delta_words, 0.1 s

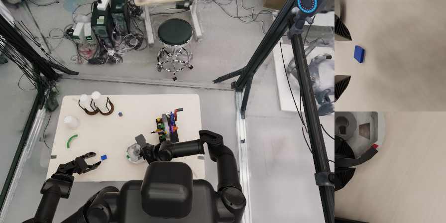R -152 1270 271, -26 87 42, 86 0 52, 14. L -447 1264 196, 54 72 44, -64 1 77, 55. Camera 1288, -1 93 38, 100 1 0

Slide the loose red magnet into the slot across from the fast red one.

R right 0 close 14 L left 5 up 6 near 2 ccw 10 open 5
